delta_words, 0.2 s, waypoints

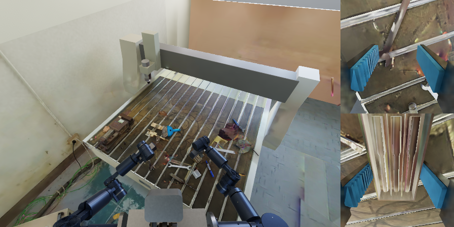R 175 1208 660, -13 98 16, -78 0 -62, 51. L -205 1130 608, 0 97 25, 73 -17 66, 43. Camera 1257, -2 72 69, 100 3 0

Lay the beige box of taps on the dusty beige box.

R down 6 tipaway 0 close 42 L right 0 close 1
